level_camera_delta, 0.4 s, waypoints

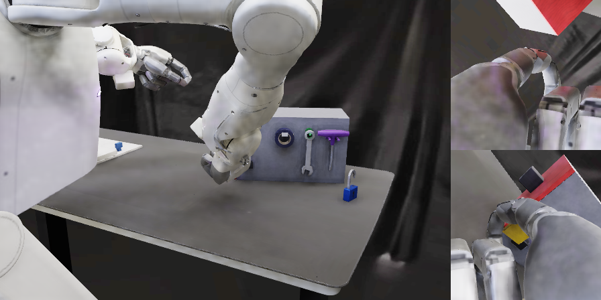R -8 296 973, -32 -1 95, 0 -100 -1, 0, tips -36 -97 187, -35 -99 188, -23 -77 97, -3 -80 91, 15 -86 82. L -99 155 1111, 77 61 -17, 17 7 98, 0, tips -35 95 189, -36 100 189, -20 77 100, 0 78 93, 19 82 85. Camera 397, 0 29 96, 100 0 0

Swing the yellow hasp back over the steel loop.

R520500495500501500500t500500500m500500500l500500500 L500501500t500500500i500500500
